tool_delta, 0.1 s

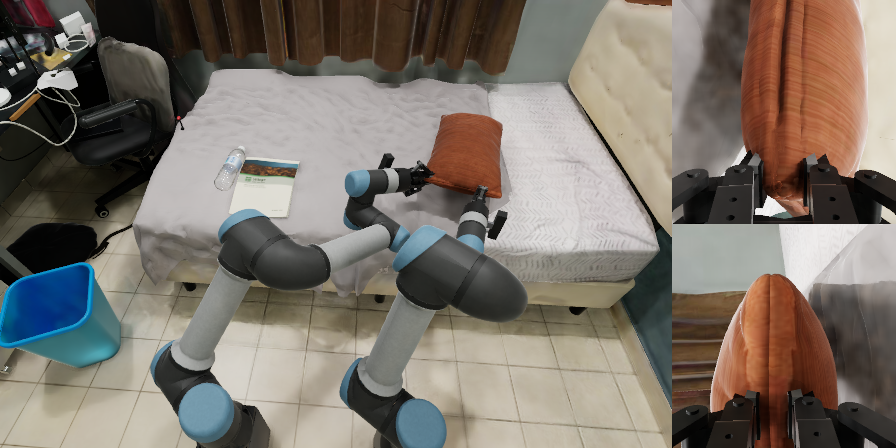R 454 836 847, 37 10 92, -5 100 -9, 13. L 305 832 899, 87 29 39, 27 -96 11, 16. Camera 1475, 0 76 65, 100 0 0

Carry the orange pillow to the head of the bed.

R500497500501500500487 L499502499500500500484
